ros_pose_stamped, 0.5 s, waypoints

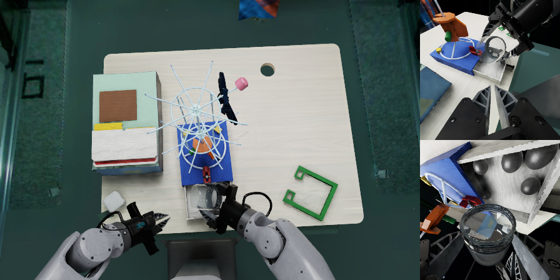R 241 -24 92, 48 73 -49, -86 27 -44, 69. L 184 84 105, 30 -62 -72, -90 -44 1, 7. Camera 149 -38 1163, 23 -1 -97, -5 -100 0
right_pose: {position: {x: 0.2414, y: -0.0244, z: 0.0920}, orientation: {x: -0.592, y: 0.628, z: 0.114, w: 0.491}}
right_gripper: {position: 0.0695}
left_pose: {position: {x: 0.1841, y: 0.0844, z: 0.1052}, orientation: {x: 0.791, y: -0.487, z: 0.312, w: 0.200}}
left_gripper: {position: 0.0068}

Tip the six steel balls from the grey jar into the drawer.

right_pose: {position: {x: 0.2422, y: -0.0384, z: 0.1052}, orientation: {x: -0.606, y: 0.619, z: 0.092, w: 0.491}}
right_gripper: {position: 0.0287}
left_pose: {position: {x: 0.1778, y: 0.0540, z: 0.0953}, orientation: {x: 0.796, y: -0.500, z: 0.282, w: 0.192}}
left_gripper: {position: 0.0064}
